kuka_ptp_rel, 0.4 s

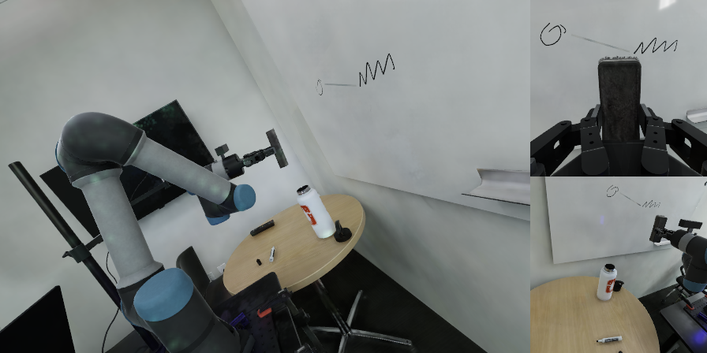R joints -195 -78 134 -224 -142 9, 449 -177 459, 39 -91 -12, -92 -40 0, 41. Camera -299 -545 546, 85 49 -18, 35 -79 -50

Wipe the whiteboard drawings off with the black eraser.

PTP_REL {A1 -1.26, A2 7.31, A3 -15.72, A4 4.82, A5 4.83, A6 -3.00}
GRIP(2.6)
